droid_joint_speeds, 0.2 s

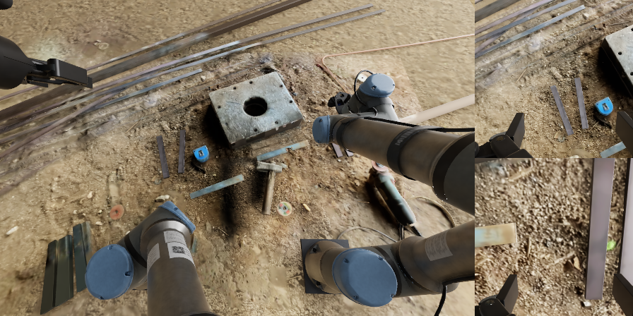R joints -84 -105 -125 -39 90 -8, 470 -382 77, 0 0 -100, 24 -97 0, 88. L joints -46 -53 -110 -86 70 40, 371 349 497, 49 0 -87, -1 -100 -1, 87. Camera 77 -7 820, 37 1 -93, 2 -100 -1

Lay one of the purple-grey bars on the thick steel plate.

[-0.06, -0.11, 0.16, -0.05, -0.01, -0.01, 0.46, 0.00, 0.00, 0.00, 0.00, 0.00, 0.00, 0.01]
